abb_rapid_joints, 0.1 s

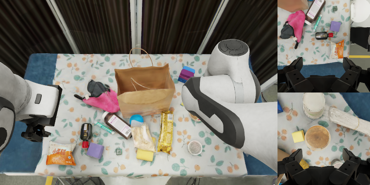R joints 6 2 -5 -137 -8 134 2, 471 -265 151, -9 -10 -99, -65 -75 13, 85. L joints 0 -41 0 -152 1 114 45, 341 254 316, 5 1 -100, -100 1 -5, 85. Camera 200 -25 860, 40 4 -92, 6 -100 -2
T_ROB_R: MoveAbsJ [5.6,1.9,-5.2,-137.1,-7.9,133.9,1.8], vmax, fine, tool0;
T_ROB_R: g_MoveTo 84.9;
T_ROB_L: MoveAbsJ [-0.2,-41.4,0.1,-152.3,0.8,113.6,45.3], vmax, fine, tool0;
T_ROB_L: g_MoveTo 84.9;

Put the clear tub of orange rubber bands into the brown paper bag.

T_ROB_R: MoveAbsJ [5.6,5.8,-5.3,-135.7,-8.0,136.2,-0.9], vmax, fine, tool0;
